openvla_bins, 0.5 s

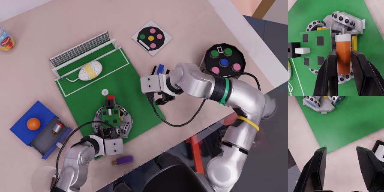R 39 2 811, -41 34 85, -11 -94 32, 41. L -113 123 846, 37 -24 90, 9 97 22, 18. Camera 915, 0 -32 -95

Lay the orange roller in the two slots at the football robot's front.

128 128 128 128 128 128 126 128 128 130 128 128 129 0
